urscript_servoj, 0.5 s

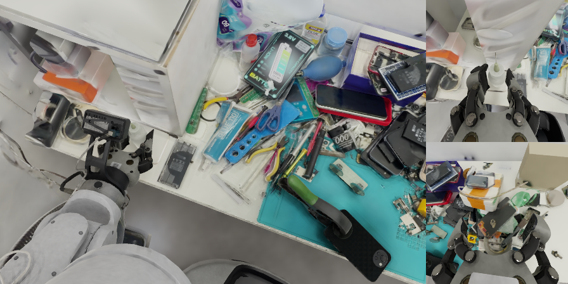R joints -90 -79 93 -126 -76 -3 64, 448 -241 159, 78 13 -62, 15 -99 -2, 121. L joints 150 -66 -109 -121 53 6 8, 230 439 93, 88 18 -44, 20 -98 -1, 35. Camera 82 204 725, 29 15 -95, 44 -90 -1
servoj([-1.5728, -1.3873, 1.6175, -2.1921, -1.3307, -0.0519, 1.1245]) # right
rq_move(0) # right
servoj([2.6108, -1.1526, -1.8955, -2.1048, 0.9297, 0.0991, 0.1343]) # left
rq_move(181) # left

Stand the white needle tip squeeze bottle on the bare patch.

servoj([2.6697, -1.1039, -1.8697, -2.1424, 0.9934, 0.0189, 0.1717]) # left
rq_move(255) # left
